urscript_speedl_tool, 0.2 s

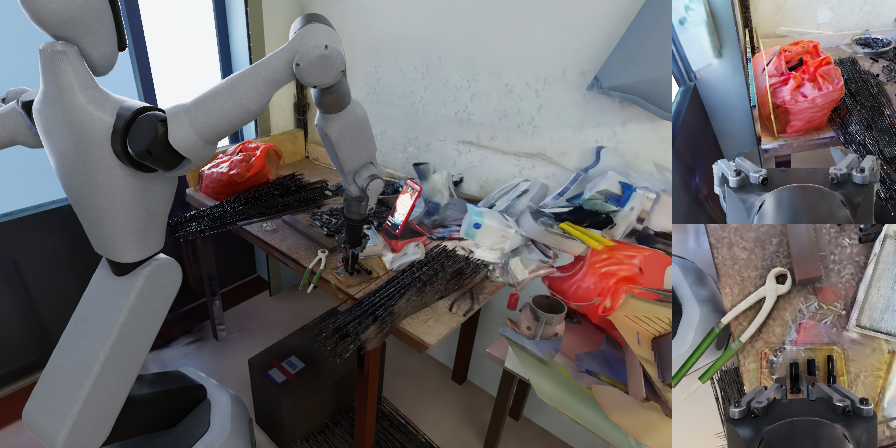R 39 677 1006, -7 99 13, 86 0 51, 18. L -722 461 1421, 67 58 45, 56 -1 -83, 90. Camera 681, 0 47 88, 100 0 0

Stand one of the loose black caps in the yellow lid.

speedl(in_tool([-0.001, 0.007, -0.004, -0.01, 0.00, 0.00]), a=5) # right
rq_move(177) # right
speedl(in_tool([0.000, 0.000, 0.000, 0.00, 0.00, 0.00]), a=5) # left
rq_move(0) # left
